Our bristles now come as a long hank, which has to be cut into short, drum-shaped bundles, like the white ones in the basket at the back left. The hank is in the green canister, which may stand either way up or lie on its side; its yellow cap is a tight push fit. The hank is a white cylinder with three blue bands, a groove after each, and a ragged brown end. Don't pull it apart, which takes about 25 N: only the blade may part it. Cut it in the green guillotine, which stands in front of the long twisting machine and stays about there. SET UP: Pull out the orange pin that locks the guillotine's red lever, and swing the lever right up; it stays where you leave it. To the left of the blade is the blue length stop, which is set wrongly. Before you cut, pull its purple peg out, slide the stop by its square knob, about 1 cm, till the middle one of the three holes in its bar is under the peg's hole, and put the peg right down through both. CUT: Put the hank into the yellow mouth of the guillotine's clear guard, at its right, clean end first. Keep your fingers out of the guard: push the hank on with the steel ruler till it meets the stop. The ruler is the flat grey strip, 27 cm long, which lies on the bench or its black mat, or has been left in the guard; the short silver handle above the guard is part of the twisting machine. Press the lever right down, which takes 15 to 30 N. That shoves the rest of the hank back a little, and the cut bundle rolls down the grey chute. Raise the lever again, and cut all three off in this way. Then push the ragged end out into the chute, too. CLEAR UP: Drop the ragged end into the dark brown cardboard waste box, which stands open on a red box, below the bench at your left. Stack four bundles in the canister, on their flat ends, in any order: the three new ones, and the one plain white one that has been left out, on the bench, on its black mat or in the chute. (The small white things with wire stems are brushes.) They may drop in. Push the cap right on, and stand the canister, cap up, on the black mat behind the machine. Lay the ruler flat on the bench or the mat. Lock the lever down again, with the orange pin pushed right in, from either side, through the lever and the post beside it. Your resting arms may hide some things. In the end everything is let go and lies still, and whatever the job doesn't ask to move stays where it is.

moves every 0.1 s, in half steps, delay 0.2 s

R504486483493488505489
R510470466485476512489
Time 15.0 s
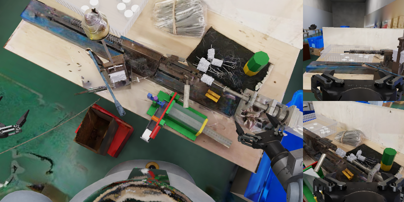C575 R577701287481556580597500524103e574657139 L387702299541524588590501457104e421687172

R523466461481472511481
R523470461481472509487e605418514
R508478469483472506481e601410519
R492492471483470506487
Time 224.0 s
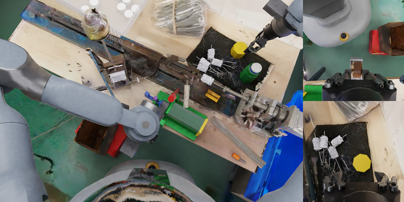C575 R596731364485597518569497573077e603605276 L493737276504600504415501553026e412630298

R501532510503510504500
R503530506501508504500
R501524506500506502500
R501518506502506502500
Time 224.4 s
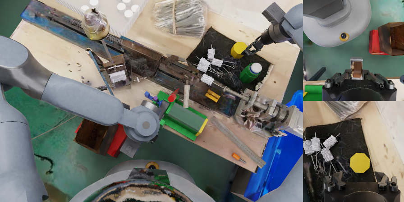C575 R597738365483597520574499567077e603611277 L493737276504600505415501553026e412628299

R501514504
R500514502500504502500
R503514504500506502500
R503512504 Le507488505
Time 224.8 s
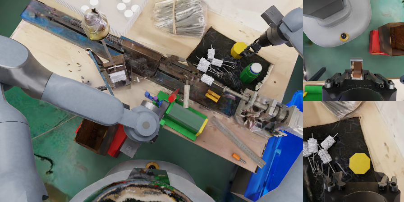C575 R597742365483596521576500565077e602615277 L493737276504600504415501553026e413628299

R501510504502504502500 Le507488505
R499506504
Re495496505
Re495494505
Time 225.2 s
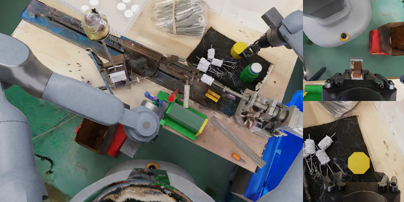C575 R597744366482596522578500562077e602616277 L493737276504600504415501553026e413627299

hold
R499494506
R499496504
R499496504
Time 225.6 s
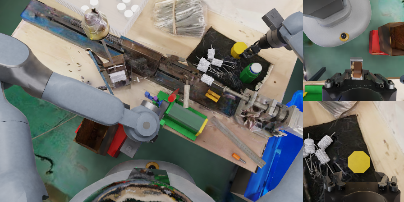C575 R597744365482596522579500562077e602616278 L493737276504600504415501553026e413627299

hold
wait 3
R495510505 L480478505496494499490
R489520511 L461456509492486497490
R488528514 L452442516492482497490
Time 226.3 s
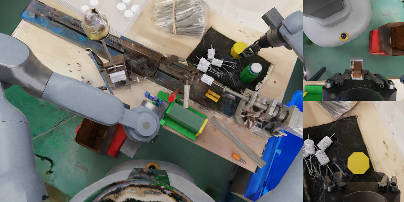C575 R597744366483596522578500562077e601617278 L492736275504600503414502551026e411625298

R495520507 L475464509496490499490
R495520509 L471468510496492499490
R492524513 L455462510494488499490
R486528514 L450458519494484499490
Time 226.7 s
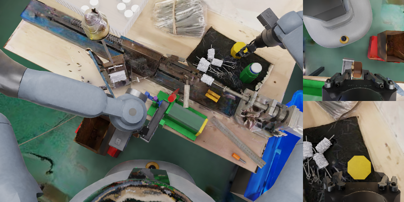C575 R595748369483596522578500562077e598621281 L484728277504600498410505543026e399619293

R493520511 L445474513494488501490e438490456
R497514508 L436488517497490504490e439498454
R499510504 L443496512497492504490
R498508500500502500470e487500508 L447510509497494506490
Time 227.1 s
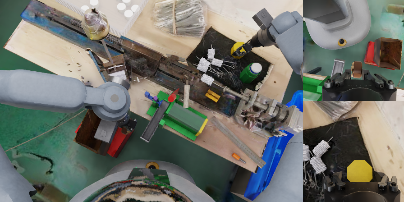C575 R593752371483596522578500562077e594625283 L472723281504600494406505534026e388615286

R500504500500502500470e489496508 L437524512499494508490
R504500499500500498478 L433530515499494510490
R500498500500500500490 L439540512499492506490
R500500500500500500490 L445548511501490504490
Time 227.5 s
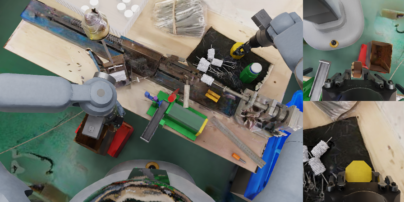C575 R593753371483596522579500562058e593625283 L461726283499600493405501530026e381616279

R502500500500500500490 L448550507499488504490
L457554508498486500490
L459562511500484498490e475536467
L457564508502484500490e477538467
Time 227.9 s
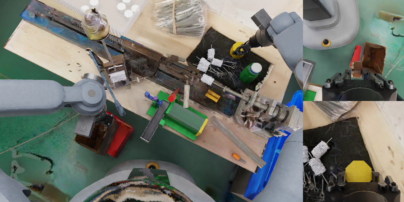C575 R593753371483596522578500562058e593625283 L452735285499600494403500524026e376619274

R500470500 L467564506502484498490
R500440500 L471566508501484496490
R501422504 L467572508501482496490
R498454500 L474546503500488498490
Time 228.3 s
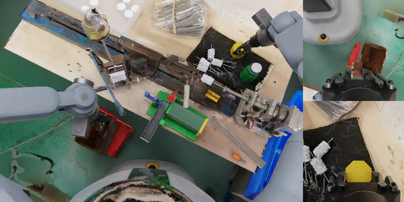C575 R593747371483596522579500562058e594621283 L446748287502600495401502513026e373625270

R506466487498494500490 L474544503500488498490e491524481
R516460472498488498490 L477556509501484496490e491530479
R525442475500488498490 L467574506501480496490
R510464485500492500490e509464491 L477546507502488498490
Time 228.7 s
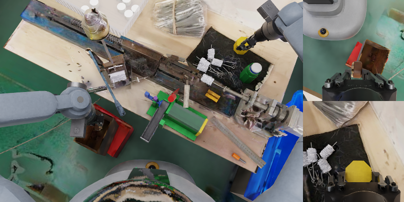C575 R595738369482596521576500565058e597612281 L442759288505600496400506504026e372629267

R506470483498492500490 L475544507502488498490
R512462472498488498490 L475558509503486496490
R517444476500488500490 L465572507501482496490
R514466482500494500490 L474546503500488498490
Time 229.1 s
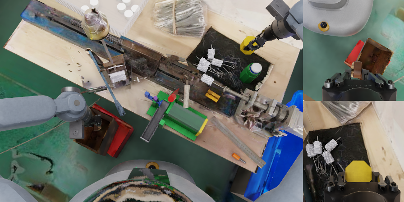C575 R597729365481596519571500570058e601604278 L438769290510600499401510494026e371634265

R509478477500492500490 L474546505500490498490e500526488
R511478464502488502490 L479558509503486496490e502534486
R519468459503488504490 L467574506501482496490
R510480472500492502490 L478546503500488498490
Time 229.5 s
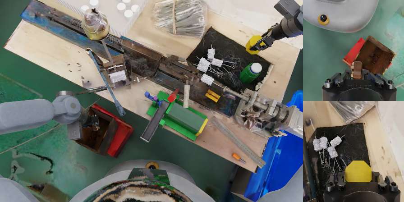C575 R600722361480596519566499575058e604598274 L434780292513599501402513485026e372638264

R503496465502492502490 L475544509502488498490
R505504447504488503490 L479556513503486496490
R512508436503490504490 L467568506502484498490
R505506459500494502490 L474546505502488498490
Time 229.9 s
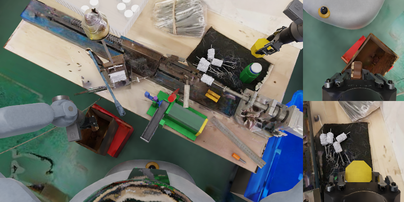C575 R603720353477595520561498579058e609594268 L431790293516599504404517476026e373644263

R500504470500492500490e517500478 L479536507502490498490e504526487
R502506469498492498490e515500480 L485534508502490498490
R502506469498494500490 L484536502500492498490
R499504476498494500490 L486530502500494498490
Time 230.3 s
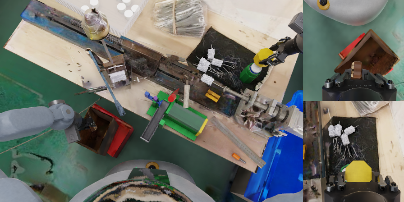C575 R605721345476595518557499582058e613592262 L428799294518598506407519469026e375649262

R501504480498496498490 L486522504500494500490
R502504484498496498490 L490518501
R500502486 L492516503502496500490
R502504486498496500490 L492514503
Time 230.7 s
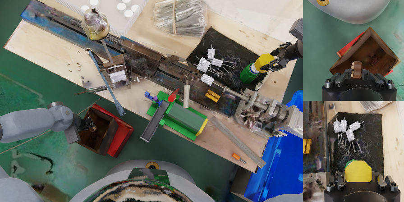C575 R604722341476596516554499584058e615592260 L426803294519598507408520466026e376652262

R502504486 L490514499500496498490
R502504488500498498490 L494514501
R503504490 L492512499
R499502494 L498506498
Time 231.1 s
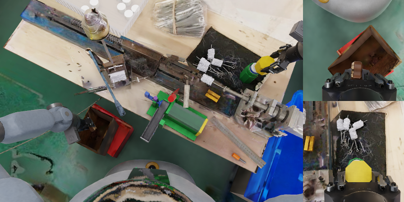C575 R605723339476596515553500585058e615592259 L425806295520598508409522464026e377654261

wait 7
R494502503
R489502508
R485504508
R483504510
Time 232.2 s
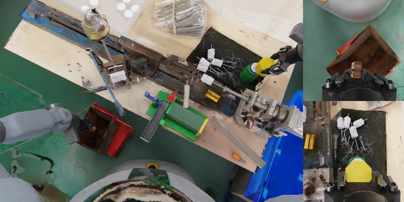C575 R605723339476596515553499585058e615591259 L424807295520598508409522464026e378654261

R485506508
R483504510
R483504512
R485504512
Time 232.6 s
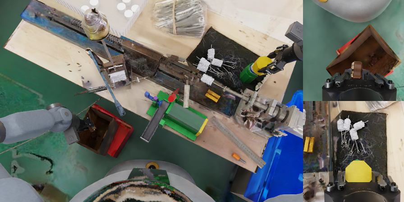C575 R602724340476596515552499585058e614592261 L424807295520598508409522464026e378654261

R491512507
R496518503
R496514501
R496514503
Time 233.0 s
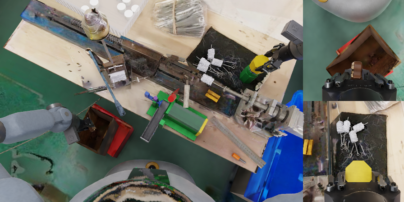C575 R601726341476596515552499585058e613593262 L424807295520598508409521464026e378654261

R495516505
R496514503
R496514503
R497516504
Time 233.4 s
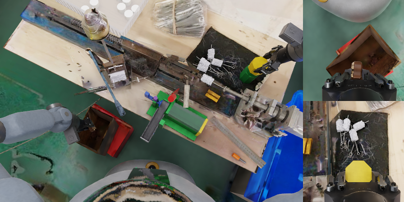C575 R600728341476596515552499585058e613595263 L424807295520598508409521464026e378654261

R496512501
R496512503
R496518503
R496514501
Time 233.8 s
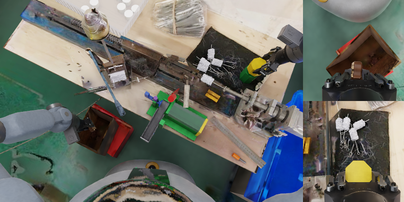C575 R600730342476596515552499585058e613596264 L424807295520598508409521464026e378654261

R498514500
R498520500
R498518498
R498516498
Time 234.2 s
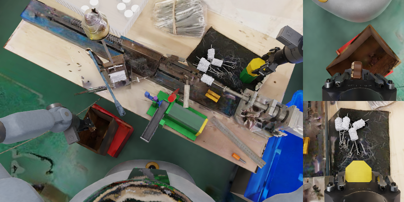C575 R600733342476596516552499585058e612598265 L424807295520598508409521464026e378654261

R498516498
R498518498
R498518498
R497522496
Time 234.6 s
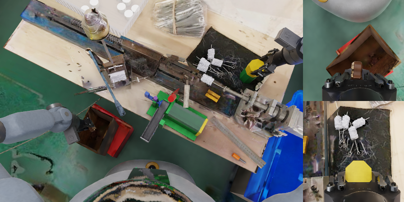C575 R600735342476596516553499585058e612599266 L424807295520598508409521464026e378654261

R500500500
R500500500500500500490
hold
R500504498
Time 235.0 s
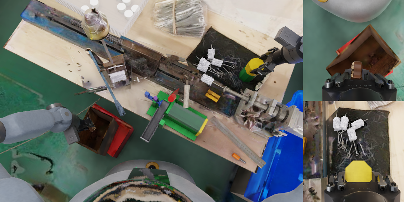C575 R600735343476596516553499585058e612599266 L424807295520598508409521464026e378654261

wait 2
R500502498500500500518 L500500500500498500522
R500502498500500500518 L500500500500498500522
R500502498500500500515 L498500500500500500517
R500502498500500500505 L498500500500500500505
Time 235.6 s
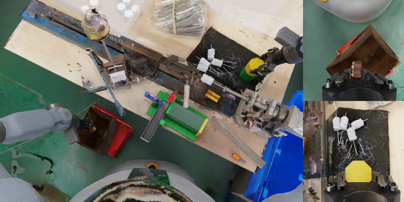C575 R600735343476596517553498585071e612599266 L424807295520598508409521463041e378654261

hold
hold
hold
R502488498 L500470500
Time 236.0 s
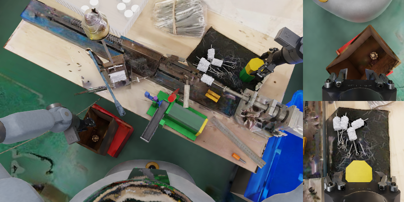C575 R600735343476596517553498585075e612599266 L424807295520598508409521463045e377654261

R505476495 L500440500
R508466499 L503422504
R506464499 L523424503499498490500
R506466497 L536426501498496484500
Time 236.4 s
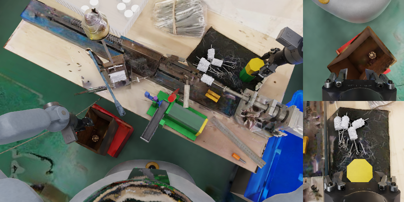C575 R601732342476596517553499585075e613597264 L423798295519598508409521463045e373648259

R508466497 L538428501496494482500
R496448468502502498494 L546416500495492476500e468468460
R482430442505504495494 L549402502494490473500e465464452
R466422426508502497489 L548398498492490473500
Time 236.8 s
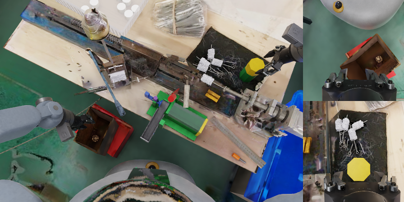C575 R603724339478596517553497584074e616592257 L430783295531595506415531458045e367640254

R459422421506502497492 L552396495492492473500
R463438430504502497488 L549406504495492476500
R462452442504500499491e527492414 L538422501495492480500
R471460445504500499494e524498420 L536430499496494482500
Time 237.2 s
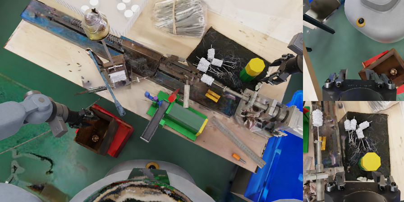C575 R598710325482596521556492583062e623583239 L439763294548588504425543450045e362633246

R469464446502500500492 L532430500496494482500
R468468444502500500493 L534428500495494480500e488486469
R468474442502500500495 L532430500496494482500e490486469
R466480438500500502492e495476450 L532432498496494482500
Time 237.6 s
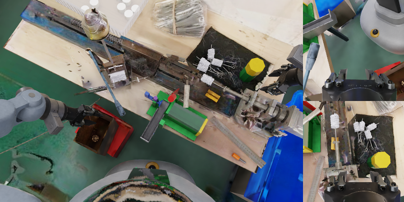C575 R594704313483596523556490582052e626580224 L446749294559581503434551445045e359629241

R464482438498498502493e487460463 L536432495496496482500
R468484438498498502495 L534432500496494482500
R470494439498498502492 L538434501494494483500
R470502439498498502493e481460476 L540436501492494485500
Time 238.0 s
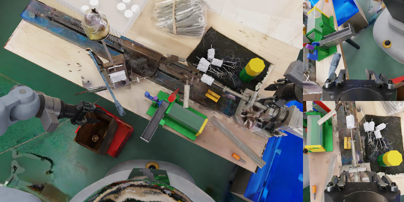C575 R588701301482596522556492582045e625576215 L452736294568573503443556439045e358626237

R474504441499500504495e476456485 L541438503494496485500
R480514442499500504495 L547444504492496485500
R485526446 L553450505490494487500
R486528451501498504500 L555454507491496489500
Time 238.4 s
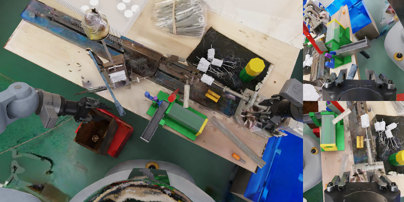C575 R583703289479596521556494583038e623571210 L460725294576565502453557433045e357625236

R490532455 L561460506488496487500
R496540458501500504500 L566464511488496487500
R494544456501500506500 L568466511488496487500e511532525
R498552458501500506500 L568466511490496485500e513536522
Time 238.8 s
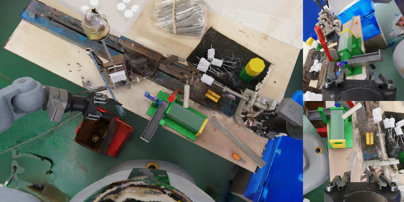C575 R581710280477595522555495583035e623571209 L472717295581558500460555426045e359627240

R501560460499500506500 L570470507490496483500
R505562463499502506500 L568472507492496483500
R510562466501502506500 L566470513494494483500
R509564464501500506500 L564470512491494481500
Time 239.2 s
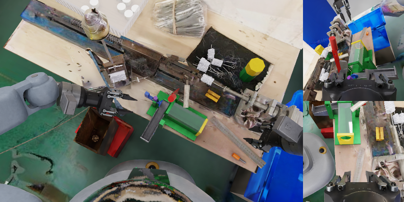C575 R580721272472593522555497583035e626577210 L486710298587548499469554422045e361633245

R509566464501500506500 L566470511491494481500
R509566464501502506500 L564472514493494481500
R511566464501502504500 L566470511493494481500e523546519
R512560466501502504500 L560474510492496483500e522546515
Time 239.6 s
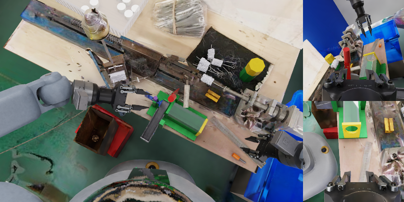C575 R580734265467592523555498584035e629586210 L500704300593536501480553418045e365639250

R509538479 L539484507494496489500
R510532485500500502500 L513496506
R506530487
R508532483500500502500
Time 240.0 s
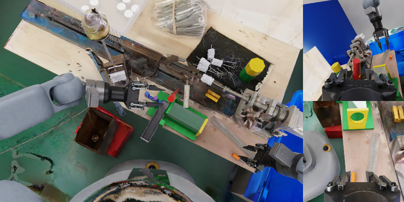C575 R581743260465590524555499584035e632594209 L508700302596528502487552415045e368645253

R506526487
R509522491
R505516493500502502500
R505514493
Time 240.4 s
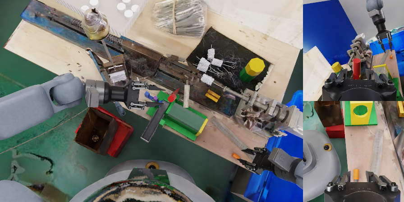C575 R582748257464590524555500584035e633598208 L508700302596528502487552415045e368645253

R507514493
R505514493
R503512496
R503510496
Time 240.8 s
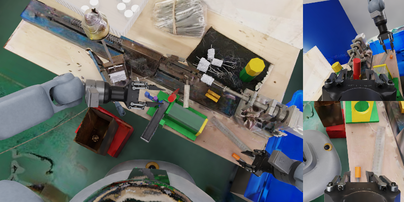C575 R582751256463589525555500583035e633601208 L508700302596528502487552415045e368645253

R504504499
R504502499
R504500501
R504500501
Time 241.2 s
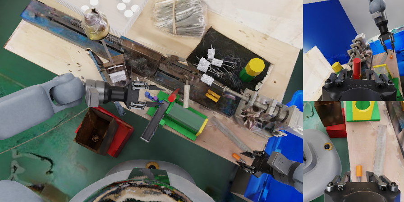C575 R582752256463590525555500583035e633604207 L508700302596528502487552415045e369646254

R504500501
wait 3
R493516507502498502500 L520506499
R483534512 L538512499
R483532512 L548514496
R489520509 L546518496
R497508508500500500472 L527512494500502500480
R497502506500500500472 L507504495500502498480
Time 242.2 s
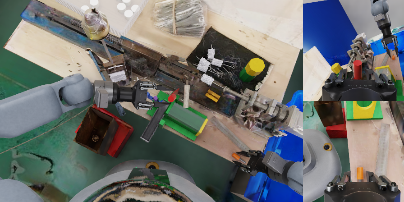C575 R580757257462589525555500584035e634609205 L516703302596528503487552416045e372649257

R501498506502500500481 L496502501500500500485
R499498504502500500492 L498502498498500500495
R498500502500500500492
R498500500500500500492
